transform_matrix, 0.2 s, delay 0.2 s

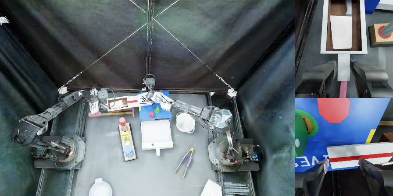R 308 6 137, 41 21 -89, -17 97 15, 61. L 261 264 119, 9 -52 -85, -98 -19 1, 22. Camera -223 13 1228, 44 -1 -90, 1 -100 2
right matrix: -0.895 -0.171 0.411 0.308 -0.090 0.974 0.210 0.006 -0.436 0.151 -0.887 0.137; gripper: 0.061
left matrix: 0.167 -0.982 0.085 0.261 -0.836 -0.187 -0.515 0.264 0.522 0.015 -0.853 0.119; gripper: 0.022

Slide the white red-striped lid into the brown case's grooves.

right matrix: -0.898 -0.167 0.407 0.300 -0.086 0.974 0.210 0.048 -0.431 0.154 -0.889 0.138
left matrix: 0.164 -0.983 0.086 0.265 -0.836 -0.185 -0.517 0.244 0.524 0.013 -0.852 0.121; gripper: 0.000
